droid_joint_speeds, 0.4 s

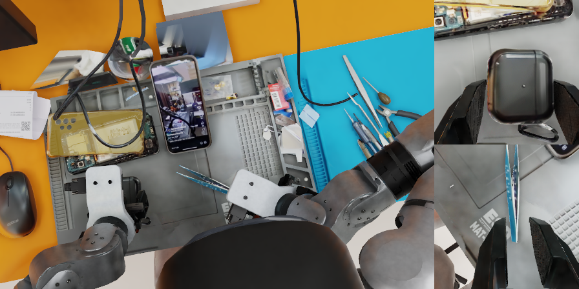R joints -67 -57 109 -55 80 13 -58, 128 -27 52, 36 48 -80, 81 -59 1, 19. L joints 10 69 -13 -52 -99 38 58, 170 159 40, 49 -7 -87, -11 -99 1, 53. Camera 104 18 698, 17 -4 -98, -21 -98 0

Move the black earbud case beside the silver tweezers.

[0.00, 0.00, 0.00, 0.00, 0.00, 0.00, 0.00, 0.77, -0.23, -0.18, -0.28, -0.08, 0.01, 0.12, 0.24, 0.49]
